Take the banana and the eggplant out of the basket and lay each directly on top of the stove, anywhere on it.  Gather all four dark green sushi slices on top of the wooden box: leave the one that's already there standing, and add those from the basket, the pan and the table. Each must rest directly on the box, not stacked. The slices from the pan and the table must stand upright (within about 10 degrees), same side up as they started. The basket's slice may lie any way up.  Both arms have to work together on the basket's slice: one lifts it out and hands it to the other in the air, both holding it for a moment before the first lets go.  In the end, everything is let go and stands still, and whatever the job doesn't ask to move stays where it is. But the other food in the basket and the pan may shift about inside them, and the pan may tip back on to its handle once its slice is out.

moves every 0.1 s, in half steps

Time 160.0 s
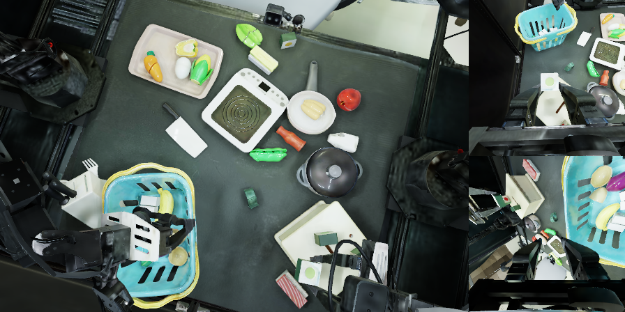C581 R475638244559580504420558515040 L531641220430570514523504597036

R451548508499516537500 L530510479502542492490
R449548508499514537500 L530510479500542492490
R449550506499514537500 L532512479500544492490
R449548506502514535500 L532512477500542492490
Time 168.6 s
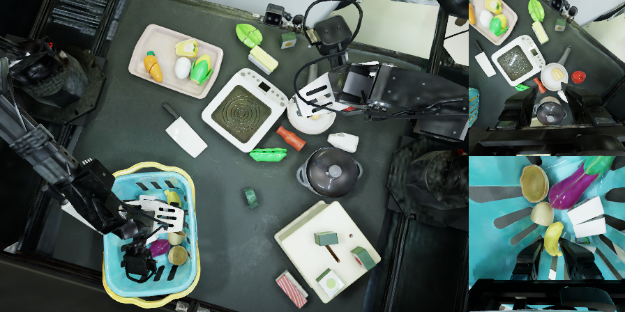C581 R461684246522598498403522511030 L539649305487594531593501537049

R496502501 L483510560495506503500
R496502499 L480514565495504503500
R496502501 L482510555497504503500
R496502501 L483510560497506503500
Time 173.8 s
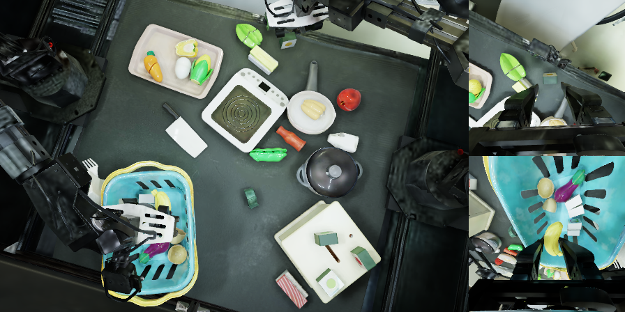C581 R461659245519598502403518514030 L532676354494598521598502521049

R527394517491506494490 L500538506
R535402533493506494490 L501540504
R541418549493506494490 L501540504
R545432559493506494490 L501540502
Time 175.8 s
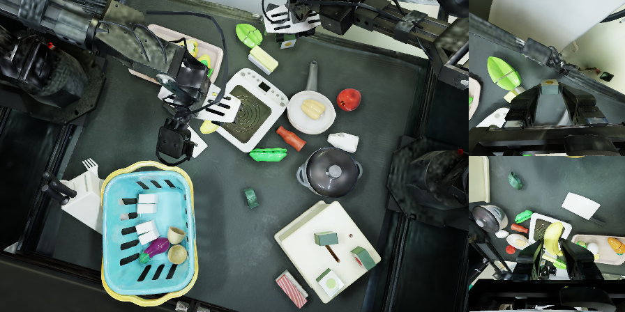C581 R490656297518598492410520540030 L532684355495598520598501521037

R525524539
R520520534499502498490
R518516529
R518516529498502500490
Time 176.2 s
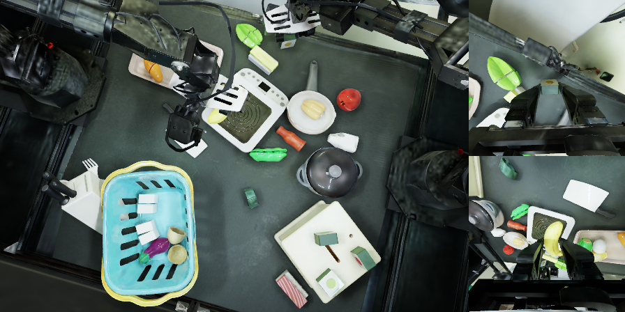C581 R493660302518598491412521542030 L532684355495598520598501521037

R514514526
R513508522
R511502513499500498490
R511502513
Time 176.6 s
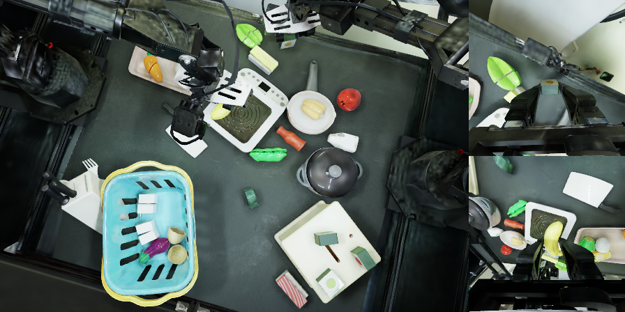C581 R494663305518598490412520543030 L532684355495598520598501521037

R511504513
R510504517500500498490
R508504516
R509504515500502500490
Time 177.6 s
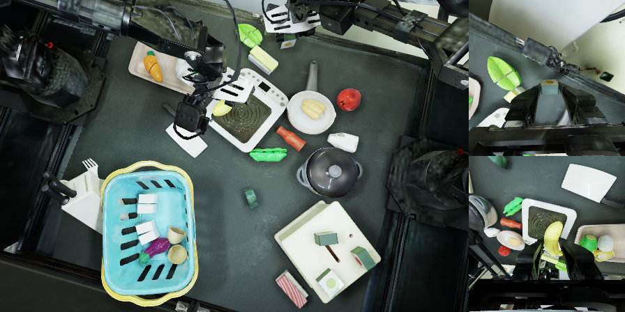C581 R495665308517598490412519544030 L532684355495598520598501521036

R507492504
R508492502
R506492500
R502496499
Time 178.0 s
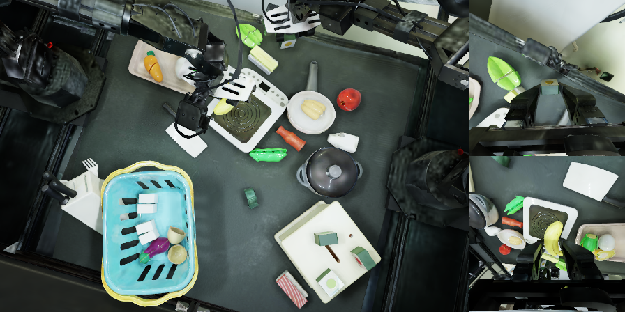C581 R496664308518598490412520544030 L532684355495598520598501521036

hold
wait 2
R499508498 L501488496
R497520495 L501478494
R494538490 L501450488
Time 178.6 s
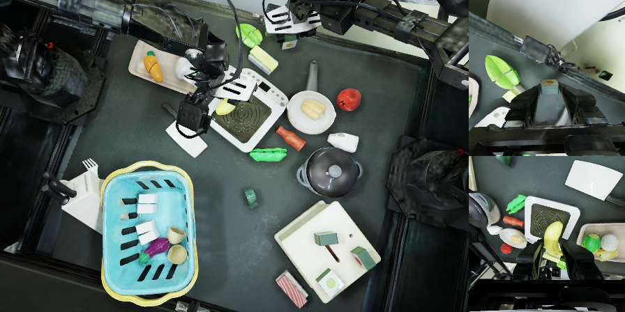C581 R497665308520598490413522544030 L533684354496598519598500521036

R485556486 L499422487
R483554487 L495426488
R483546485 L492422482
R484544488 L489418468
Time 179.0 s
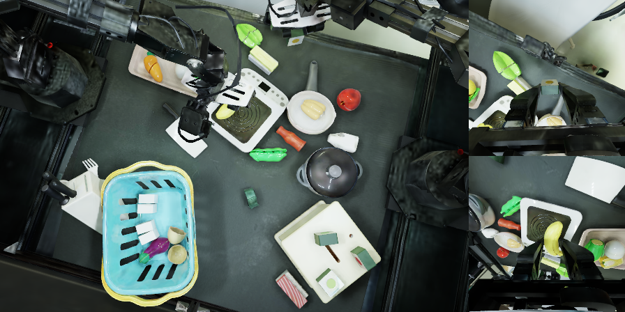C581 R497671307520597490413522543030 L535673352497598518598499520036

R486534490 L486434472505498505490
R486530490 L489450460
R485532492 L493458445
R483526492 L495456431
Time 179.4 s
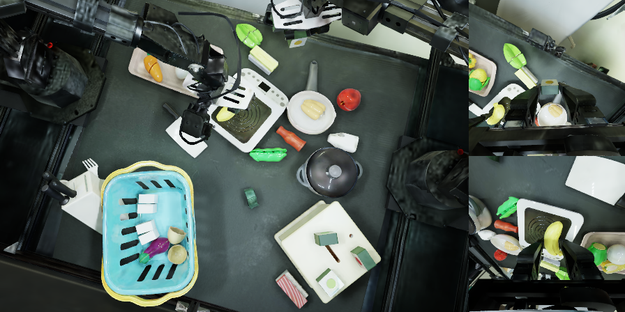C581 R497675307520597490413522543030 L534665345496598519598501519036

R483520492 L494456426
R483516492 L496460427
R486514490 L497464427
R486514490 L499464428
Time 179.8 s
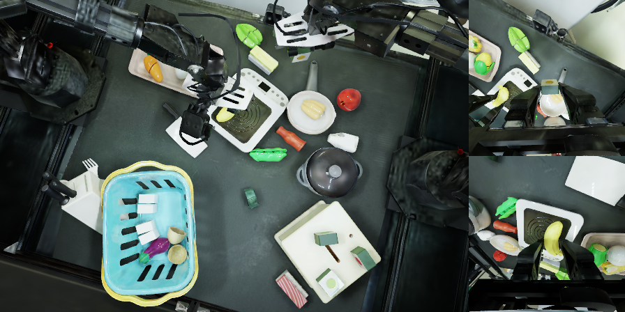C581 R496675307520598490413522543030 L534659332495598520598501520036

R486514490 L498462425
R489510493500500502514 L497464427
R494504499500500500514 L497466427
R496502501500500500511 L497466427
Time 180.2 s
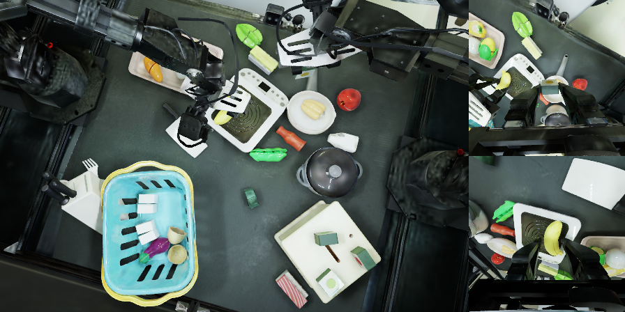C581 R495677306519598490413521544042 L535653320495598520598501520036

L499468428
R500484500 L500470426
R500470500 L500472426
R498442491498500500500 L499474428
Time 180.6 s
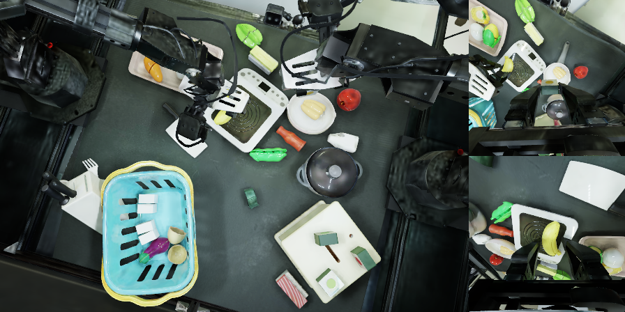C581 R493676306516598490412519543043 L535647307494598520598502520036

R498418483 L501478428
R504428483499502498500 L500486451
R496440466496504501500 L500488449
R486448449493506504500 L500488440
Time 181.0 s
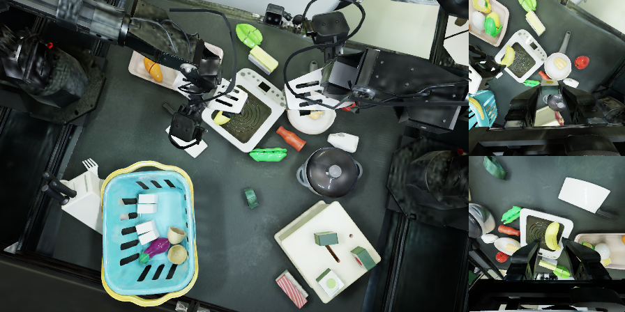C581 R491667302513598488412517544043 L536644298494598520598502519036

R479444435491506504500 L500486426
R478444431491506504500 L499488419
R478444431488506505500 L501492422
R476442430488506505500 L502494424
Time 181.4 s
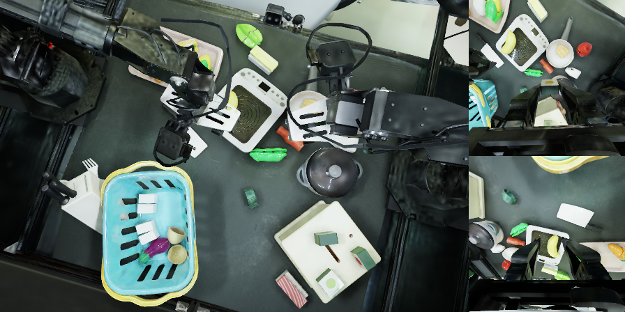C581 R485661290507598483412514546043 L536641284494598520598502520036

R474444430488506505500 L502498424
R475444428488508507500 L503500422
R475446428488508507500 L501502422
R473448427488508507500 L501504422
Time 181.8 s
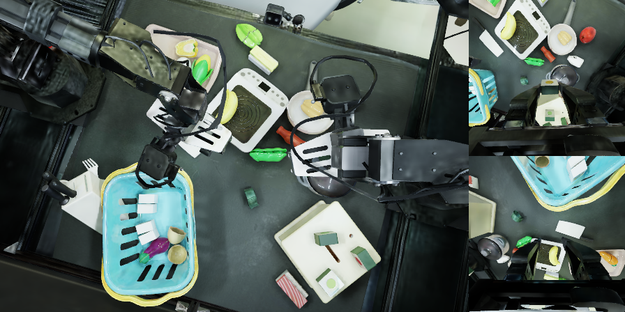C581 R479654278499597477413511549043 L536640271493598520598503519036

R473454425488506505500 L503504422
R472462423491504504500 L503504422
R472474423491504502500 L503504422
R470486420493504502500 L501502422
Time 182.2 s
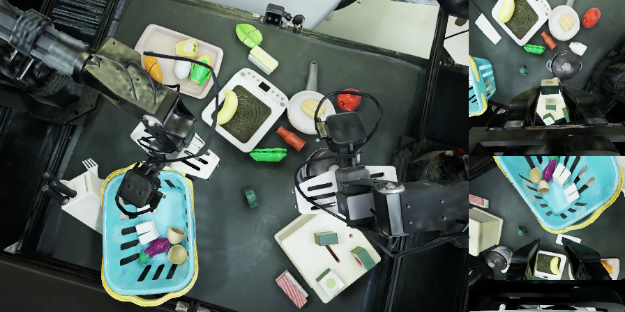C581 R473650266494596473414509550043 L538641257494598520598502519036

R470494420490506506500 L497502421
R470500420487508509500 L497502421
R470502420485508511500 L495502420
R471500419487506511500 L495502420
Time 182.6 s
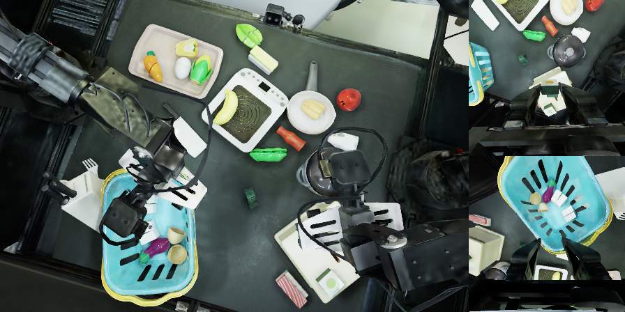C581 R466652253487594468416506554043 L538641244494598520598502520036

R471500419487506509496 L497504421
R472500423488506507500 L496504425
R481496444491504504500 L496502443
R489496454493502504500 L495504453
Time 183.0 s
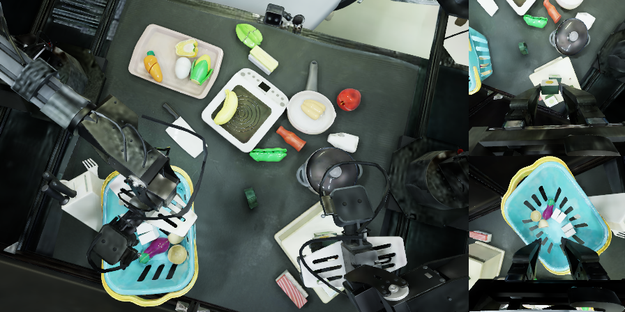C581 R461653242480591464417504556040 L539641233494598520598502520036

R492494457493502504500 L496506458
R490494458493504502500 L496506460
R491494463493504502500 L497506464
R494492468494502500500 L495506470
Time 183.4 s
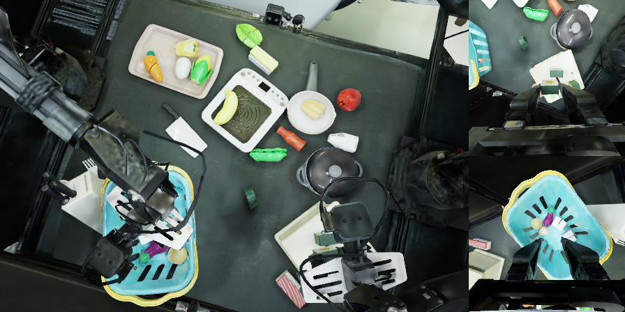C581 R458654237477590463418503557040 L539642228494598520598502520036

R499490477 L495504480
R500492482 L496506483
R501492480494502500500 L496506483
R499492477 L496508483
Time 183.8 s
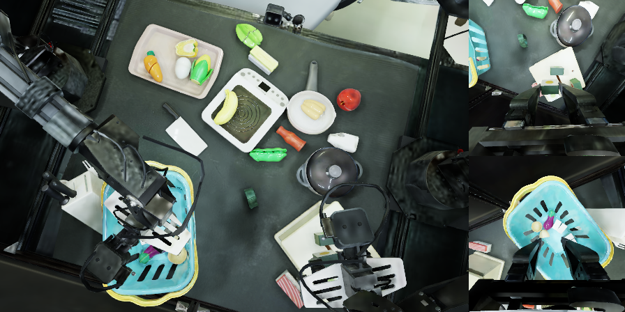C581 R457655235476589462418503557040 L539643226494598520598502520036

R499490477 L496508483
R497490479 L496510483
R499492481 L496508484
R503492486 L497506489
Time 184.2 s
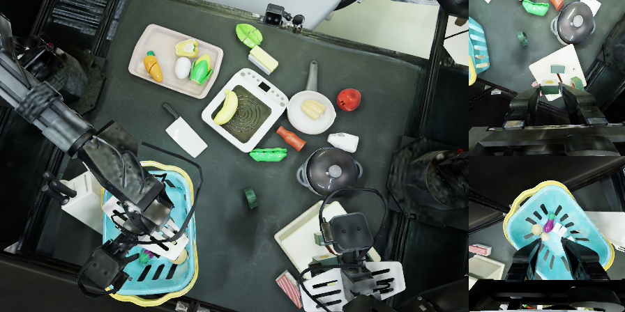C581 R456655233475589461418502558040 L539644225494598520598502520036

R507488489 L496504491
R507488489 L496504491
R506488491 L496504491
R504492493 L496504491
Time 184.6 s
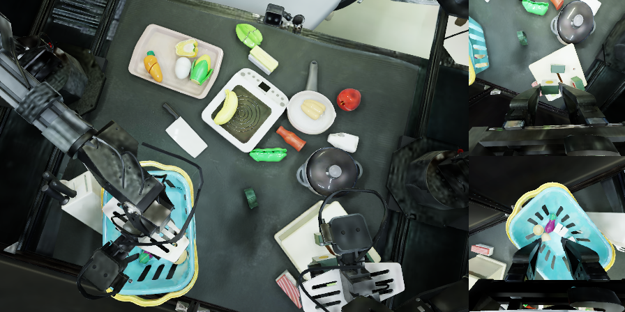C581 R457654232476589460418504558040 L539644224494598520598501520036

R503496497 L495500495
L497500497
hold
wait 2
R495510495500502502500 L499510498
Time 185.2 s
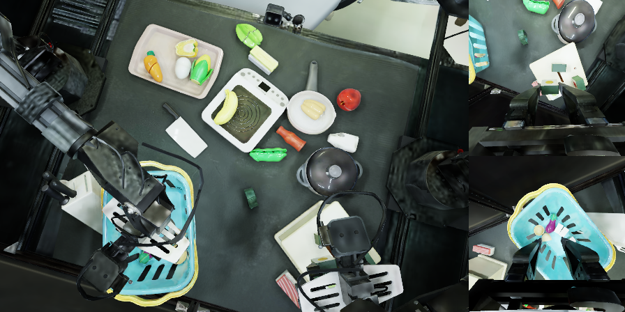C581 R457654231476588460418504557040 L538644223494598520598502521036

R492520490 L498520500
R484542482501504502500 L496540499
R479556476503506503500 L496558501
R471570474505508505500 L499558504
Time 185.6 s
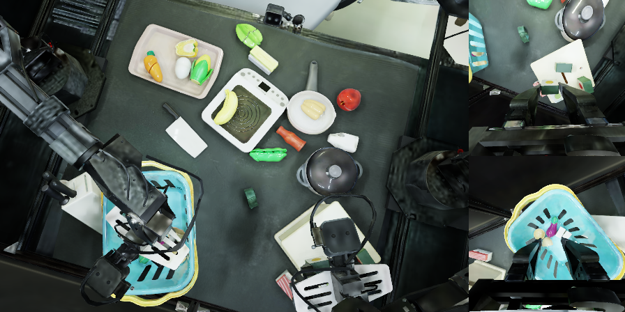C581 R455660227475588460419503559040 L537650222493598520598503521036

R467576475505508505500 L503548503
R468576478505506505500 L505536505
R468576478505506505500 L507532506
R470572480505506505500 L507522506
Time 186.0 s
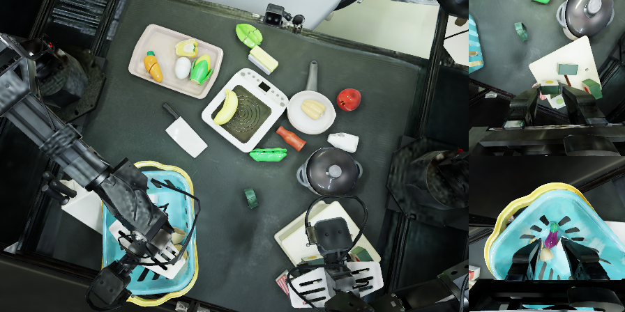C581 R451672222471588463421500562040 L536656222493598520598503521036

R471566483505506505500 L507514506
R478552488503504503500 L509510506
R482542491 L507508506
R485534494 L507508506
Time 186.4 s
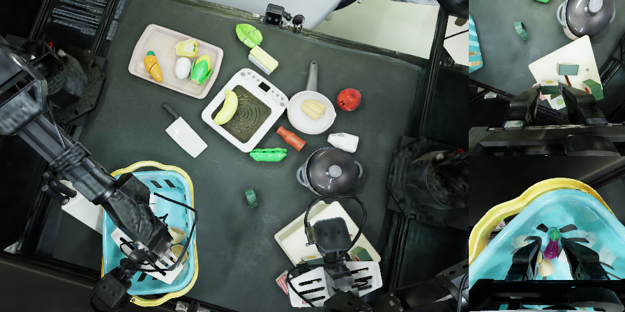C581 R448680218470588464422499563040 L536656222493598520598503521036

R483536496 L507508506
R482534498 L505506505501500496514
R482530498 L505504505500500498514
R483522502 L503502505500500498510
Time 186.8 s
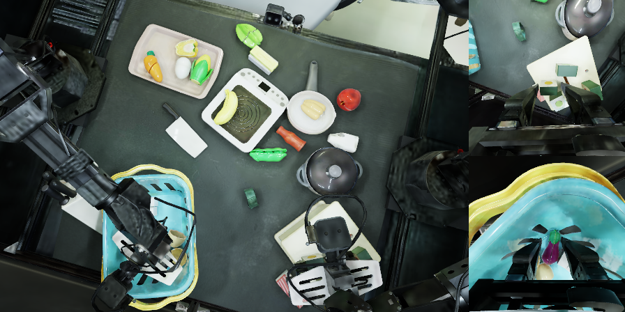C581 R447683216470588464422499563040 L537657223494598520598502521048

R486516507
R488512507 L500486500
R490508508 L500474500
R490508508 L498446500
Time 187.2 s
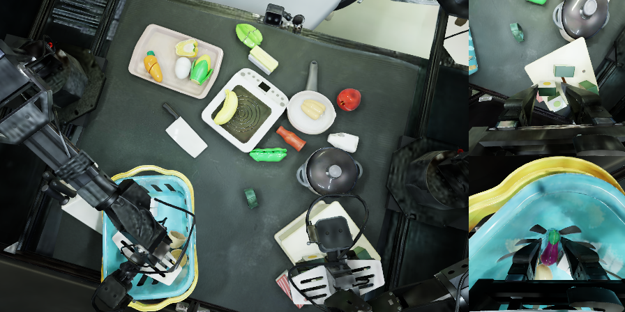C581 R447684216470588464422499563040 L538656223496598522598499521049

R490508508 L495424497
R492506506 L495426497
R497502505 L500432500
R497500503 L505440503
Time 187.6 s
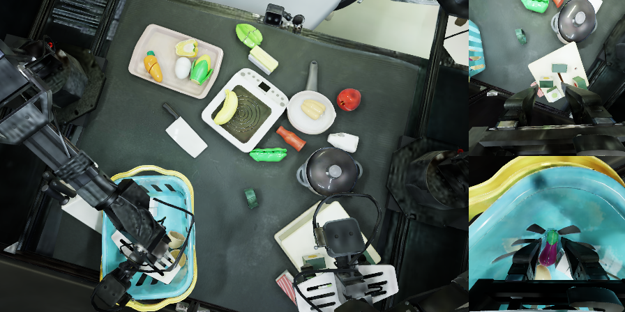C581 R446685217469588465422498563040 L539646224496598522598499521049

L507446504
L505454503
L504460501
L500466500
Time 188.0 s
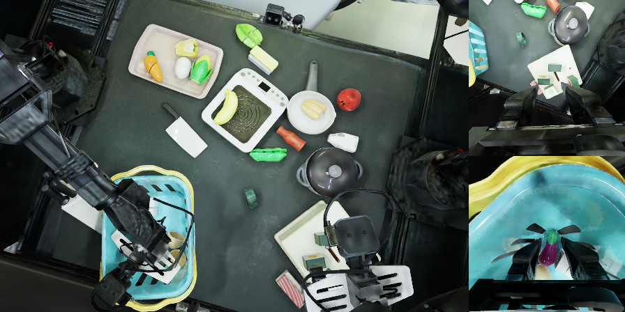C581 R446685217469588465423498563040 L540640225496598522598499520049

L500474500
R500498500500500500476 L500476500
R500498500500500500476 L500476500
R500498500500500500486 L502474500
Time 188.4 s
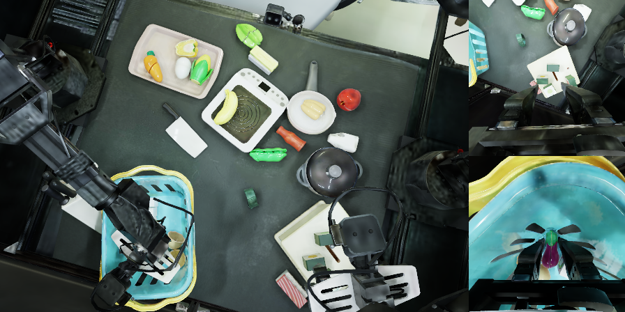C581 R446685217469588465423498563027 L541638225496598522598499520049

R500498498500500500489 L500474500
R500498498500500500489 L500476498
R500498498500500500489 L497480497
L497484497
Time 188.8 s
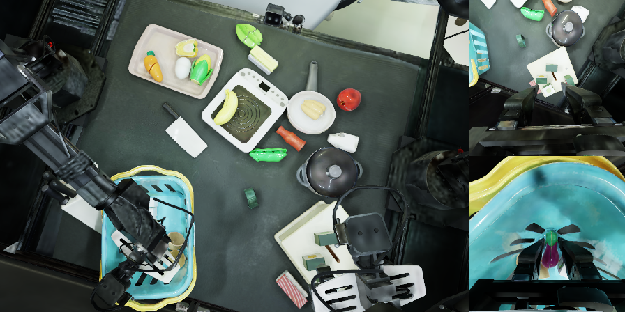C581 R446685217469588465423498563027 L542636226496598522598499520049

L495486497
L495488497
L494488499
L495488497
L497490497
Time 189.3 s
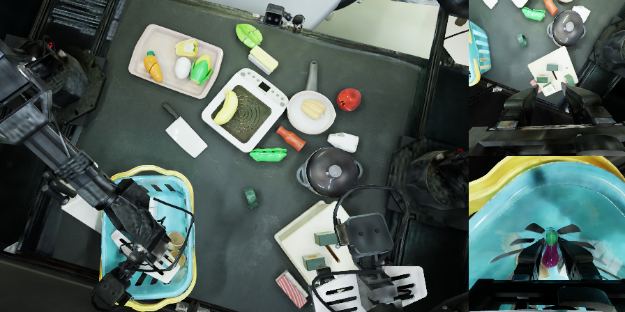C581 R446685217469588465423498564027 L542635225495598521598501520049

L498494500
hold
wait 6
R503486505
R504474509
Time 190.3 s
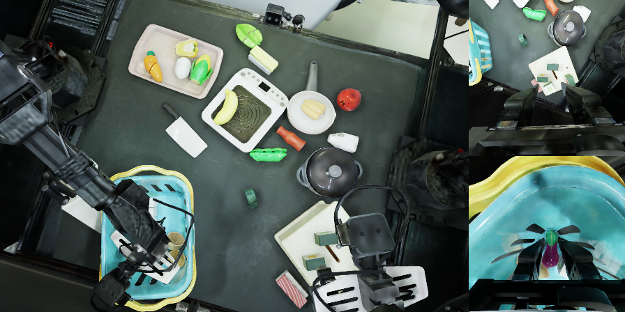C581 R445685217468588466423497564027 L542635225494598520598501521049

R510438517
R518402525
R525376533
R531368541
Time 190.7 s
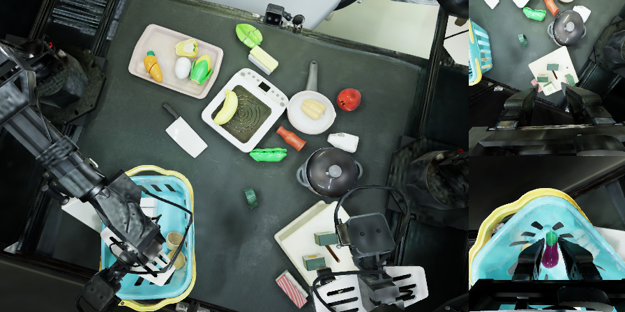C581 R446670221467588466424496564027 L542635225494598520598501521049

R538368547
R541374551
R546396555
R548416555
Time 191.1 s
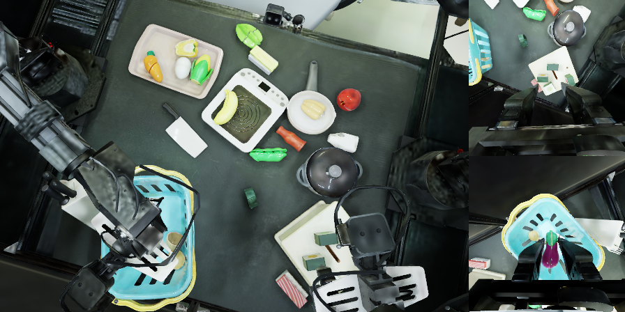C581 R452651228467588466424497564027 L542635225494598520598501521049

R553442561
R556454563
R559468568
R561476571
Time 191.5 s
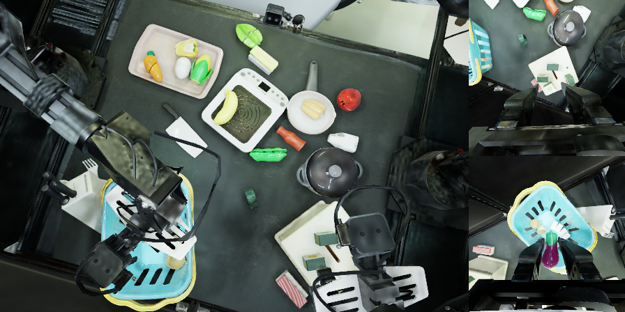C581 R460644238467588466423496564027 L542635225494598520598501521049

R559484570
R559488570
R559494570
R559500570
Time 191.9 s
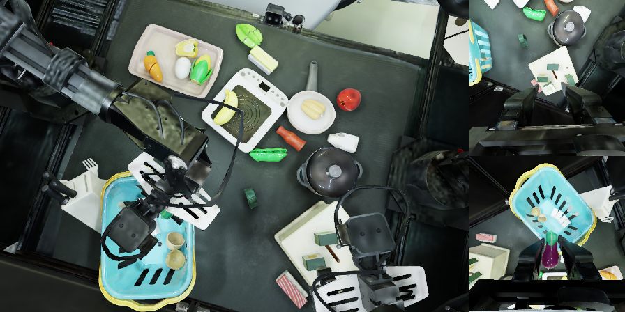C581 R469642249469588465423498564027 L542635225494598520598501521049

R559510570
R559520570
R559526570
R556530572
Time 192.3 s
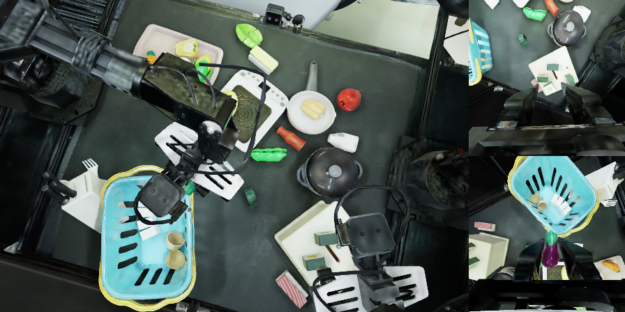C581 R479644260469588465423498564027 L542635225494598520598501521049

R555532569
R553536569
R553538567
R553540569
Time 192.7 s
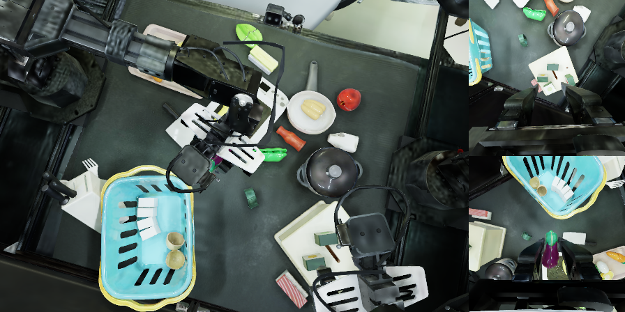C581 R488649270469588465423498564027 L542635225494598520598501521049

R551544568
R549544568
R548544565
R544542563
